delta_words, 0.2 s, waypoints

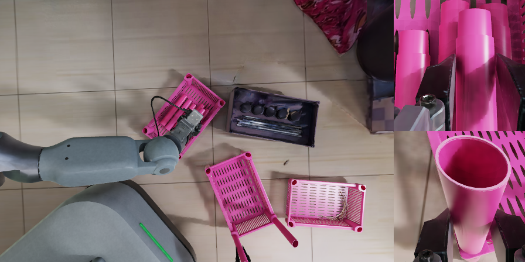R 155 598 -421, -11 73 68, 99 0 16, 23. L 9 710 61, 35 82 45, 78 0 -62, 25. Camera 750, 0 100 0, 100 0 0

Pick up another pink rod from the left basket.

R right 1 up 7 near 6 tipaway 0 open 17 L right 1 up 34 near 1 tipnear 1 tipright 2 close 25
